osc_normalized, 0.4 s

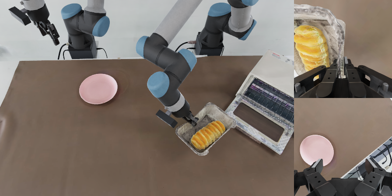R 329 -419 309, -1 0 -100, -68 -74 0, 85. L 651 177 128, 9 55 -83, -74 -53 -42, 7. Camera 1055 -31 905, -57 2 -82, 3 100 1

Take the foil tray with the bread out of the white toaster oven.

[0.000, 0.000, 0.000, 0.000, 0.000, 0.000, -1.00, -0.097, -0.633, -0.038, -0.010, 0.031, -0.460, 0.83]
